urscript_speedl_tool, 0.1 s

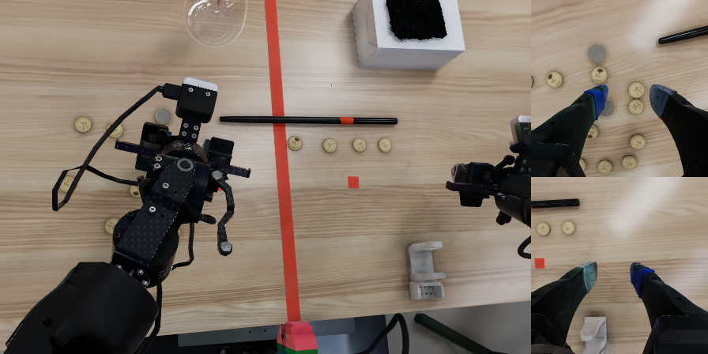R 453 610 166, 0 87 49, 100 0 0, 33. L 40 653 194, 8 87 49, 99 0 -17, 45. Camera 701, 22 95 22, 97 -23 0

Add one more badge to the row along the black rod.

speedl(in_tool([0.000, 0.000, 0.000, 0.00, 0.00, 0.00]), a=5) # right
rq_move(163) # right
speedl(in_tool([-0.014, -0.047, 0.002, 0.03, -0.05, -0.08]), a=5) # left
rq_move(127) # left
